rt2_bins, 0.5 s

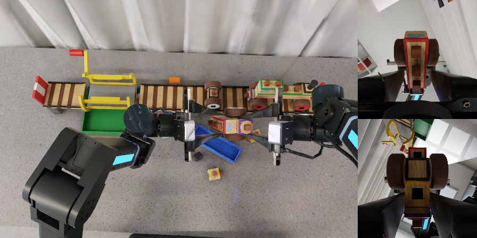R 334 -140 269, 15 94 -29, -90 0 -44, 31. L 341 -90 257, -3 -100 6, 90 1 44, 44. Camera 150 3 845, 33 1 -94, -1 -100 -1

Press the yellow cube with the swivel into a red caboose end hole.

0 128 128 128 128 128 128 253 129 129 128 129 129 129 112
